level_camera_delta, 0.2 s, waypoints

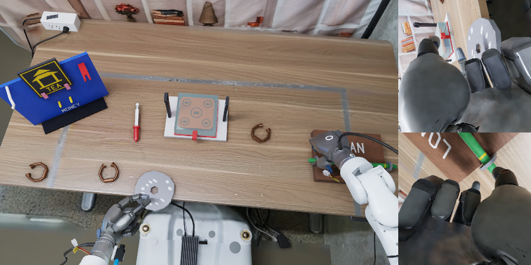R 382 949 318, 25 97 -2, -8 0 -100, 30, tips -61 -144 231, -58 -183 231, -28 -136 138, -7 -141 132, 7 -153 121. L -158 941 173, 91 5 42, -26 86 44, 35, tips -66 145 221, -66 189 221, -32 148 126, -15 158 120, 5 161 111. Camera 1036, 0 92 39, 100 0 0

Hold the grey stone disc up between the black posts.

R500500500500500500502i500500500 L482522478477485487503t500501500i500500500
